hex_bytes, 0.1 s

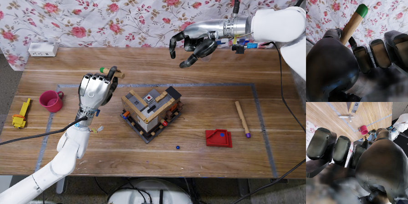R 74 540 443, -54 75 -38, 51 -6 -86, 30, tips 1 -151 239, 2 -190 240, 9 -150 145, 31 -152 139, 49 -153 126. L -133 672 490, 35 36 87, -4 -92 39, 18, tips -31 157 224, -30 186 222, -17 159 128, 3 163 122, 21 171 111. Camera 1041, 0 87 49, 100 0 0

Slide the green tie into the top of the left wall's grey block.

84E8437F48277F37E5A928008008008008008008008008008008008008008008008187E182686B7C27F2FFF800800800800800800800800800800800800800800800
